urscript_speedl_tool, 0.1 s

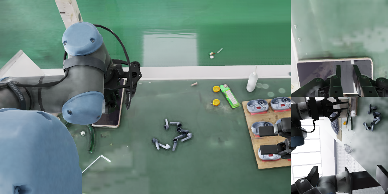R 186 728 339, -98 20 6, 20 98 -2, 88. L -156 817 515, 6 99 13, -16 13 -98, 21. Camera 879, -7 84 54, 100 9 0

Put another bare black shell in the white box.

speedl(in_tool([0.000, 0.000, 0.000, 0.00, 0.00, 0.00]), a=5) # right
rq_move(0) # right
speedl(in_tool([0.333, 0.190, 0.039, -0.30, -0.09, 0.22]), a=5) # left
rq_move(194) # left
